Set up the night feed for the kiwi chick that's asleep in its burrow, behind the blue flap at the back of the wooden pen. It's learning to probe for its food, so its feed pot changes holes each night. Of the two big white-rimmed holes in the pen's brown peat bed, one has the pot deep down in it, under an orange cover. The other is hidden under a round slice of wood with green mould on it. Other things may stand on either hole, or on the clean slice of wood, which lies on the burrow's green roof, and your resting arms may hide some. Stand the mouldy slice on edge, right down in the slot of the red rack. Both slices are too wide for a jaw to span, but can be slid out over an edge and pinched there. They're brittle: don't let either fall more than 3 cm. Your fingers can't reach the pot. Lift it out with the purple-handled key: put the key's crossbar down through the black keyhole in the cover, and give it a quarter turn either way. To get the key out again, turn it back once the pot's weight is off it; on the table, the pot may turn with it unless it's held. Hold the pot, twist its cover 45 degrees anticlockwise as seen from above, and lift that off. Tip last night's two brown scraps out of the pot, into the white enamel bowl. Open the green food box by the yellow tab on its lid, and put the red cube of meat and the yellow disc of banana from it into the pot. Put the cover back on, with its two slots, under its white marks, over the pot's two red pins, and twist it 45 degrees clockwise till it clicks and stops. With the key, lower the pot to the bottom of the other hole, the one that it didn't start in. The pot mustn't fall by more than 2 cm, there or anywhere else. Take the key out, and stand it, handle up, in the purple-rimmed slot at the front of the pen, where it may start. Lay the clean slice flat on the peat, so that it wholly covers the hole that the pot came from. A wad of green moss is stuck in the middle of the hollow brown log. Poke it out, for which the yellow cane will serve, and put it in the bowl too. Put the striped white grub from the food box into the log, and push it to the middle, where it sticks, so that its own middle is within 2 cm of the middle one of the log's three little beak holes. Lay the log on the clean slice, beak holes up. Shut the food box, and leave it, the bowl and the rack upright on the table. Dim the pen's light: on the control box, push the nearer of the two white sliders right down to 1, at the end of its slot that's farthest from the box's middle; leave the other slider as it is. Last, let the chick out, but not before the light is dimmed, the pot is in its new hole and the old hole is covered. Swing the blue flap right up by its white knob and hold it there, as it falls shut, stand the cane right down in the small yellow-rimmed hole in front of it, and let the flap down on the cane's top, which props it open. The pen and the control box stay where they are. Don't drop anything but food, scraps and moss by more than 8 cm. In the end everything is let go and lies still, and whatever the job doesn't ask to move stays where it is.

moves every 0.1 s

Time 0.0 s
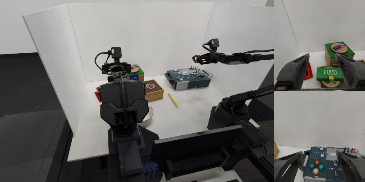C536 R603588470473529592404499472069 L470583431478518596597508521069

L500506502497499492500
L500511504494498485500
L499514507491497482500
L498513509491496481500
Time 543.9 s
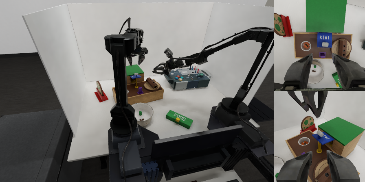C536 R528605452414542528469500405028 L499595456491596525593499537050

L512498498
L511498499
L507499499
L503499500
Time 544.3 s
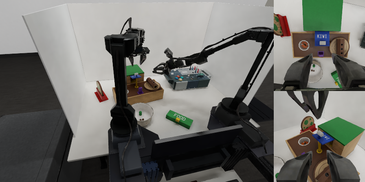C536 R528605452414542528469500405028 L501594456492596526594498535050

hold
hold
hold
hold
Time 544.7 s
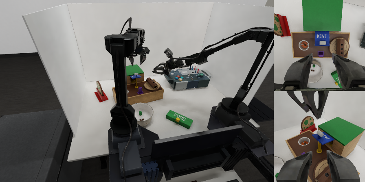C536 R528605452414542528469500405028 L501594456492596526594498535050

done
